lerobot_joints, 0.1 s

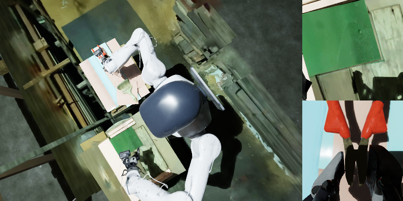R joints 40 23 -63 -97 53 56 -35, 203 -719 96, 9 -75 -65, -99 -12 -1, 26. L joints -26 -58 49 -86 32 -45 18, 403 68 225, -18 -69 -70, -97 26 0, 112. Camera 175 -4 1297, -9 -14 -99, -84 55 0
{"right_j1.pos": 40.0, "right_j2.pos": 23.5, "right_j3.pos": -63.0, "right_j4.pos": -97.3, "right_j5.pos": 52.6, "right_j6.pos": 56.2, "right_j7.pos": -34.7, "right_grip.pos": 21, "left_j1.pos": -26.1, "left_j2.pos": -58.4, "left_j3.pos": 49.1, "left_j4.pos": -85.9, "left_j5.pos": 32.0, "left_j6.pos": -45.0, "left_j7.pos": 18.5, "left_grip.pos": 93}

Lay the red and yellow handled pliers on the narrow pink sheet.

{"right_j1.pos": 41.6, "right_j2.pos": 22.9, "right_j3.pos": -64.6, "right_j4.pos": -95.6, "right_j5.pos": 54.1, "right_j6.pos": 56.1, "right_j7.pos": -35.9, "right_grip.pos": 0, "left_j1.pos": -26.1, "left_j2.pos": -58.4, "left_j3.pos": 49.4, "left_j4.pos": -86.1, "left_j5.pos": 32.0, "left_j6.pos": -45.1, "left_j7.pos": 18.2, "left_grip.pos": 93}
